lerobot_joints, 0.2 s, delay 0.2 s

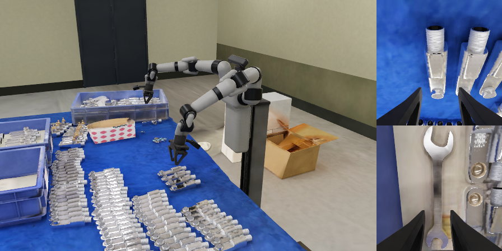R joints -69 66 -56 -54 53 67 -37, 404 -573 119, 21 -4 -98, -15 -99 0, 29. L joints -96 41 -108 -66 -47 -44 -14, 469 296 70, 24 2 -97, -11 99 0, 43. Camera 908 1703 787, -32 -88 -34, -94 34 0
{"right_j1.pos": -68.8, "right_j2.pos": 66.2, "right_j3.pos": -56.0, "right_j4.pos": -54.4, "right_j5.pos": 53.3, "right_j6.pos": 66.6, "right_j7.pos": -37.1, "right_grip.pos": 33, "left_j1.pos": -95.8, "left_j2.pos": 41.0, "left_j3.pos": -108.4, "left_j4.pos": -66.2, "left_j5.pos": -46.5, "left_j6.pos": -44.5, "left_j7.pos": -14.2, "left_grip.pos": 48}

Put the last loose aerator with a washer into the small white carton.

{"right_j1.pos": -77.6, "right_j2.pos": 67.8, "right_j3.pos": -60.4, "right_j4.pos": -66.3, "right_j5.pos": 82.3, "right_j6.pos": 75.2, "right_j7.pos": -9.6, "right_grip.pos": 35, "left_j1.pos": -103.1, "left_j2.pos": 45.9, "left_j3.pos": -108.4, "left_j4.pos": -65.9, "left_j5.pos": -48.4, "left_j6.pos": -52.5, "left_j7.pos": -10.8, "left_grip.pos": 49}
